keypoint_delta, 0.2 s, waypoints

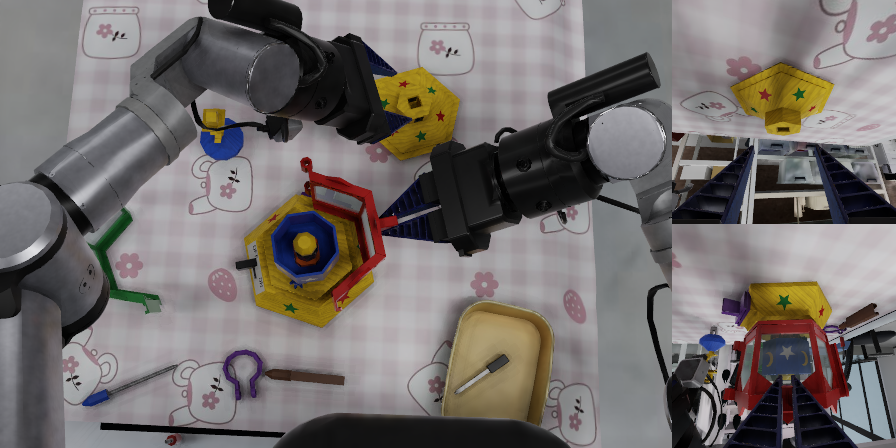R 56 842 180, -75 64 -15, 20 0 -98, 11. L 75 893 355, 59 79 17, -27 0 96, 62. Camera 968, 0 98 21, 100 0 0

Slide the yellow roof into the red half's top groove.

R500500500502500490498500511 L500505499501500500501500500
